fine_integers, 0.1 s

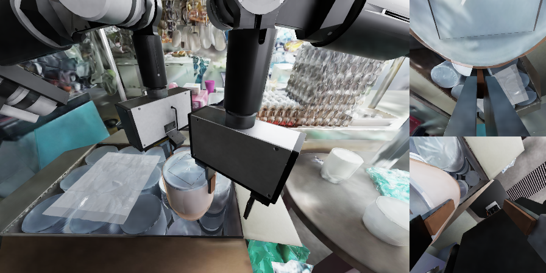R 284 -47 203, -1 0 -100, -63 -78 1, 72. L 394 87 204, 1 0 -100, -78 63 -1, 0. Base. Camera 128 -2 450, 83 0 -55, 0 -100 0
28392,-4687,20305,29553,-10479,-52,7222,39385,8691,20371,-13467,28297,-37,0,0,0,0

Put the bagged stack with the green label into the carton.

28205,-4643,20324,29466,-10708,-61,7358,39362,8653,20409,-13305,28430,29,0,-17,-14,-2
